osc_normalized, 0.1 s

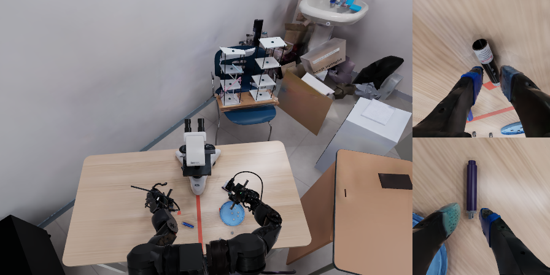R 368 -184 39, 49 35 -80, 76 -61 20, 23. L 310 141 16, -1 -24 -97, 88 -47 11, 17. Camera -114 -37 1285, 56 -3 -83, -9 -100 -2

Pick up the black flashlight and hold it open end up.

[0.000, 0.000, 0.000, 0.000, 0.000, 0.000, 0.50, -0.003, 0.000, 0.001, 0.057, -0.025, -0.064, 0.63]
